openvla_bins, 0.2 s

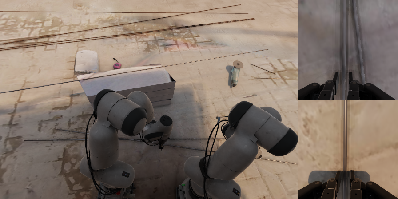R 582 380 1202, -2 57 82, -14 81 -56, 22. L 86 312 1231, -2 56 83, 13 -82 56, 22. Camera 1209, 2 -57 -82

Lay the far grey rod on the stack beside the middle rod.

128 128 128 128 128 128 62 128 128 128 128 128 128 64
